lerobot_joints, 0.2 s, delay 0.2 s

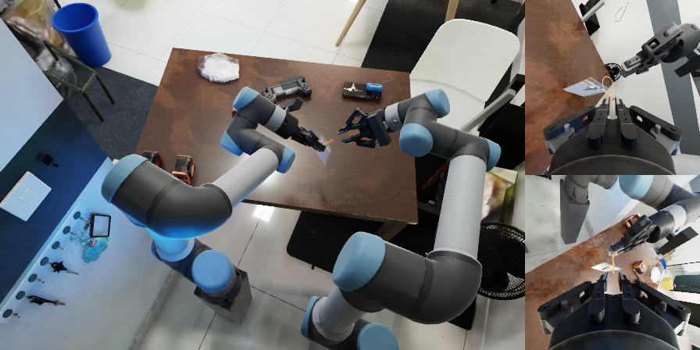R joints -181 -80 88 -87 -49 -164, 532 35 273, -13 66 -74, 41 72 56, 22. L joints -189 -87 120 -146 -148 -5, 475 103 242, 8 -87 -48, -33 -48 81, 11. Camera -133 31 1195, 41 18 -89, 40 -91 0
{"right_j1.pos": -181.1, "right_j2.pos": -79.7, "right_j3.pos": 87.8, "right_j4.pos": -86.9, "right_j5.pos": -48.9, "right_j6.pos": -163.7, "right_grip.pos": 25, "left_j1.pos": -188.6, "left_j2.pos": -87.3, "left_j3.pos": 120.2, "left_j4.pos": -145.8, "left_j5.pos": -148.3, "left_j6.pos": -4.9, "left_grip.pos": 13}

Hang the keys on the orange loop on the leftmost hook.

{"right_j1.pos": -187.8, "right_j2.pos": -67.6, "right_j3.pos": 68.4, "right_j4.pos": -75.7, "right_j5.pos": -59.0, "right_j6.pos": -168.3, "right_grip.pos": 68, "left_j1.pos": -183.8, "left_j2.pos": -103.6, "left_j3.pos": 121.6, "left_j4.pos": -122.0, "left_j5.pos": -146.7, "left_j6.pos": 20.1, "left_grip.pos": 0}
